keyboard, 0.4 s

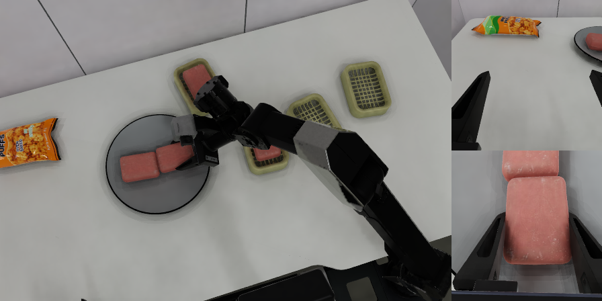R -100 873 286, -77 60 -21, -22 6 97, 55. L -290 788 -33, -30 3 95, 95 -3 30, 96. Camera 905, 0 95 32, 100 0 0

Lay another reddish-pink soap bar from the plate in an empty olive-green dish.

R> d3 r23 e1 x16
